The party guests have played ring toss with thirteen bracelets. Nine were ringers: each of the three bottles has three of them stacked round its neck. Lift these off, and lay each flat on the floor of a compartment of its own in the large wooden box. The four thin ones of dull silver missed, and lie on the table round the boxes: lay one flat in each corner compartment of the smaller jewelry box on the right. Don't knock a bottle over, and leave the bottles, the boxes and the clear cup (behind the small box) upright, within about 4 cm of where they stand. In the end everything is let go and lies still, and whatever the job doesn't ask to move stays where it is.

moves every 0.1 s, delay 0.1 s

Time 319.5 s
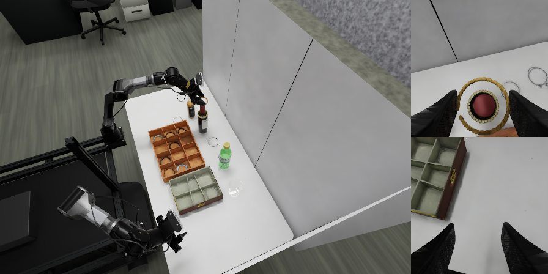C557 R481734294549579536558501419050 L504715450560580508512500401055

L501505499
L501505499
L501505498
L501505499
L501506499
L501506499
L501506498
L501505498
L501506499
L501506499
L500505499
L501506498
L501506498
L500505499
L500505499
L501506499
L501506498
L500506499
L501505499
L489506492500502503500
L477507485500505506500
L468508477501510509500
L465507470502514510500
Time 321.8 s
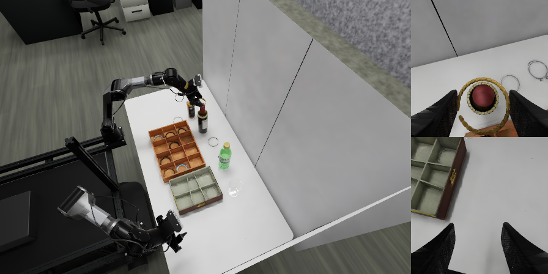C557 R481734294549579536558501419050 L500716449556582507510501401055

L470507471502513509500
L475517470502515511500
L478525469502517512500
L484521476501513510500
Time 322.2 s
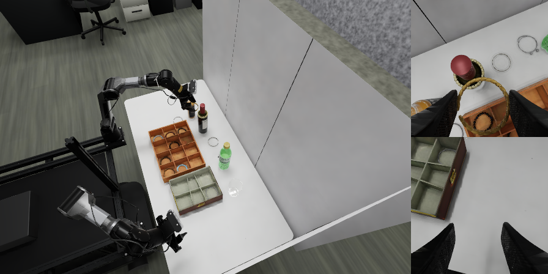C557 R481734294549579536558501419050 L491719441549587502495505400055

L487527480500510510500
L488533482500508510500
L487542480500508512500
L491535483499507509500
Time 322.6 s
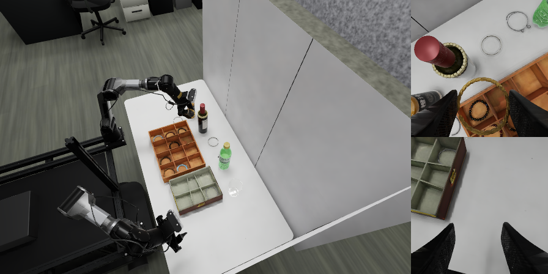C557 R481734294549579536558501419050 L486727436539592499483506402055

L493537485499505509500
L494541485499504509500
L494546484499504510500
L495538486499503508500
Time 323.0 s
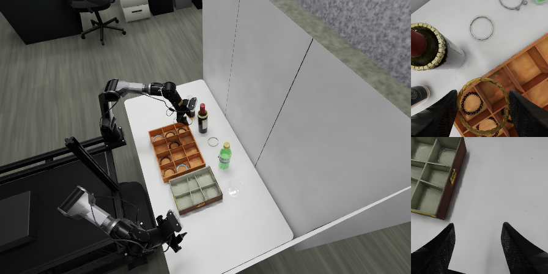C557 R481734294549579536558501419050 L483738432529596497477504403055

L495536487499503507500
L495534488499503506500
L495534488499503507500
L495532489499503507500
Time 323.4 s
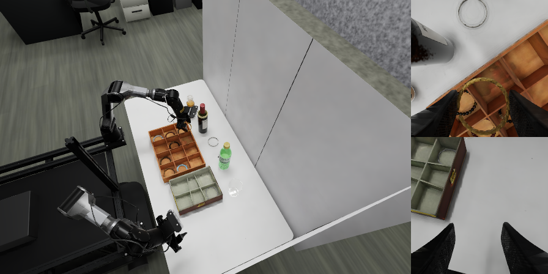C557 R481734294549579536558501419050 L481748430522597497474503403055

L496527489499502506500
L497519491499502504500
L497516491499501503500
L497516492499501503500
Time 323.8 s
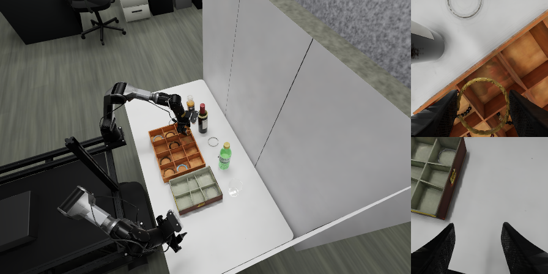C557 R481734294549579536558501419050 L480754428517598497473501404055

L496517492499501503500
L496517492499501503500
L496516492499501503500
L497516492499501504500
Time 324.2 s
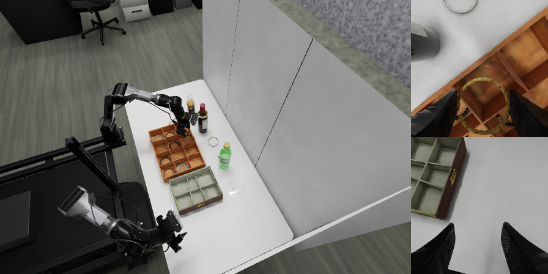C557 R481734294549579536558501419050 L480757428516599496472501404055

L497515492499501503500
L497511493
L497508494
L498507494
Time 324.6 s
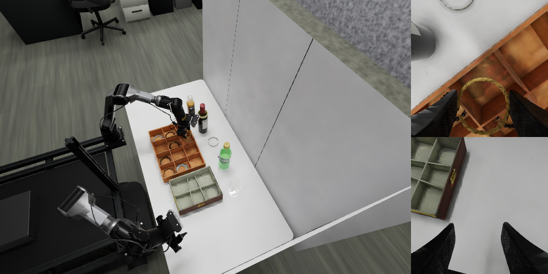C557 R481734294549579536558501419050 L479759427514599496471501404055

L498507494
L498507494
L498507494
L498506494
L497506495
L498504497
L499503498
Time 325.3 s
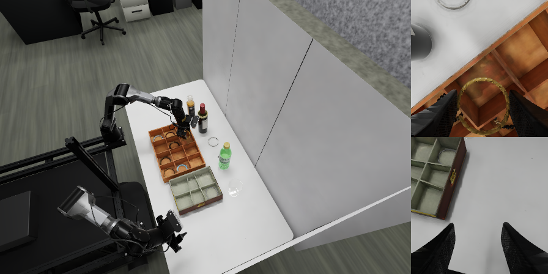C557 R481734294549579536558501419050 L479760426513599496471500404055

L499502498
L499502498
L499502498
L499502498
L499502498
L499502499
L499502499
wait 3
L500511500
L500521499
